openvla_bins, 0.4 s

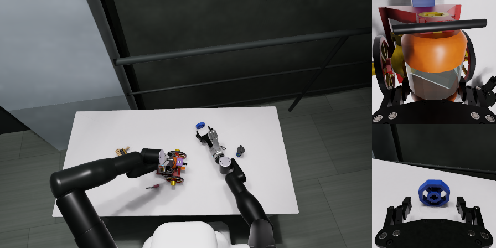R 101 39 1368, -36 -68 64, 93 -34 17, 67. L -65 193 1195, 26 24 93, 10 -97 23, 61. Camera 1277, 0 -46 -89

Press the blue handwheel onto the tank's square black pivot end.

128 127 131 128 128 129 255 128 128 128 128 128 128 168
